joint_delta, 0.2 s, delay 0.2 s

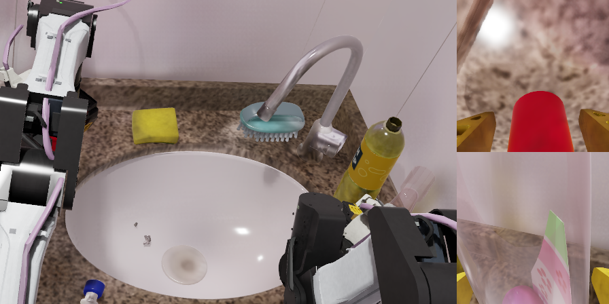R joints -5 83 8 47 64 24, 227 -360 88, 31 -93 -21, -95 -32 2, 89. L joints -12 153 142 -80 0 -50, 492 85 14, -1 -1 -100, 62 -79 0, 62. Camera -250 195 856, 61 -33 -72, -22 -94 25

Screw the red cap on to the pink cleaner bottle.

R498508497515480498499 L499502509495500499499
